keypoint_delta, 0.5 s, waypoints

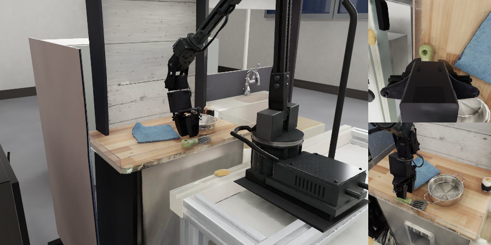R 12 255 702, 16 97 -18, -64 24 73, 29. Camera 290, 0 32 95, 100 0 0

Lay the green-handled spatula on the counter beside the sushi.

R496511501498500501504499495
